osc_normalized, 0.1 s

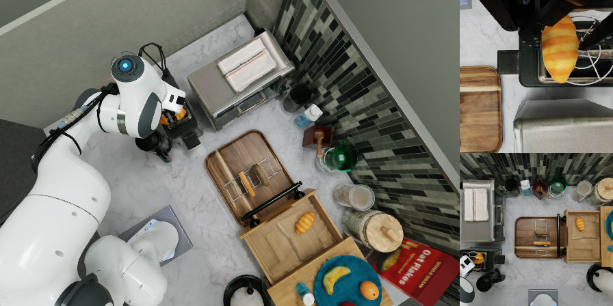R 335 395 229, 0 0 -100, 5 100 0, 66. Camera 398 90 1043, 6 8 -100, 86 -52 1

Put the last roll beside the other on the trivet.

[0.002, -0.003, 0.053, 0.000, 0.000, 0.000, -0.55]
